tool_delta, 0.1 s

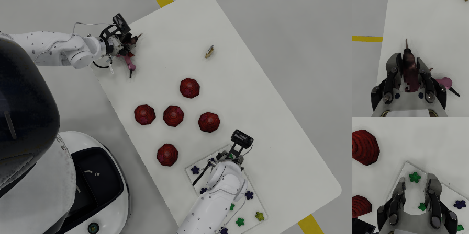R 202 1074 65, 22 91 36, 85 0 -53, 47. L -176 1064 517, 65 62 44, 56 0 -83, 37. Camera 1107, 0 98 20, 100 0 0

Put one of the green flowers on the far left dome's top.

R500500500500500500499 L497498506500501500477
